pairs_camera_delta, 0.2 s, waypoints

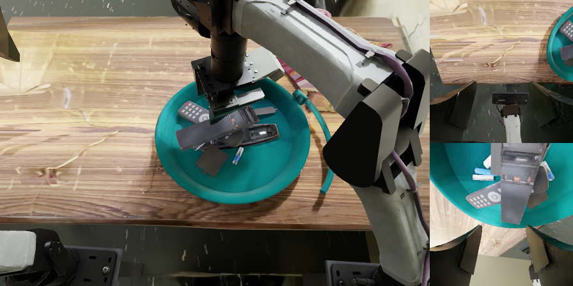R -11 -81 559, 0 42 91, 35 85 -40, 73. L -336 -133 386, 3 -2 100, 100 3 -3, 87. Camera 599, -2 -43 -90

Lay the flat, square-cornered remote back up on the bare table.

R: position x=+4 y=+17 z=+9 rotation rx=-4.5 ry=+1.7 rz=+1.0 grip=-1
